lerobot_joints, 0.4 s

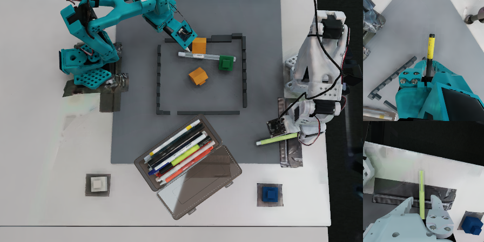R joints -87 -38 57 65 18, -139 -231 42, -12 1 -99, -96 -26 11, 25. L joints -24 -12 27 74 -156, 79 89 55, -2 2 -100, 79 -61 -3, 10. Camera -255 -14 863, 15 5 -99, 6 -100 -4
{"right_j1.pos": -86.9, "right_j2.pos": -38.0, "right_j3.pos": 57.3, "right_j4.pos": 64.6, "right_j5.pos": 17.9, "right_grip.pos": 22, "left_j1.pos": -23.5, "left_j2.pos": -11.6, "left_j3.pos": 27.4, "left_j4.pos": 74.4, "left_j5.pos": -155.9, "left_grip.pos": 9}

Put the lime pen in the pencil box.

{"right_j1.pos": -86.1, "right_j2.pos": -30.2, "right_j3.pos": 61.2, "right_j4.pos": 53.2, "right_j5.pos": 19.0, "right_grip.pos": 22, "left_j1.pos": -14.4, "left_j2.pos": -20.4, "left_j3.pos": 26.1, "left_j4.pos": 82.7, "left_j5.pos": -134.6, "left_grip.pos": 0}
